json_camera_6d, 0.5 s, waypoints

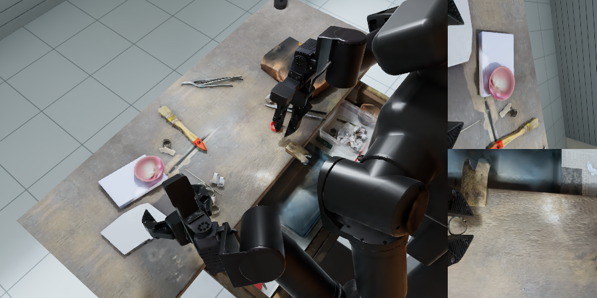R 171 -56 1204, -14 70 70, -81 -49 32, 22. L -132 117 979, -45 -24 86, 82 -48 30, 103. Camera 1026, 0 -55 -83
{"right": {"position": [0.171, -0.056, 1.204], "rotation": [-0.565, 0.521, -0.640, -0.813, -0.487, 0.321], "gripper": 0.022}, "left": {"position": [-0.132, 0.117, 0.979], "rotation": [-0.342, -0.844, -0.414, 0.824, -0.481, 0.299], "gripper": 0.103}}

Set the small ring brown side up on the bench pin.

{"right": {"position": [0.188, -0.028, 1.197], "rotation": [-0.478, 0.565, -0.672, -0.870, -0.411, 0.273], "gripper": 0.012}, "left": {"position": [-0.132, 0.117, 0.979], "rotation": [-0.342, -0.844, -0.414, 0.824, -0.481, 0.299], "gripper": 0.103}}
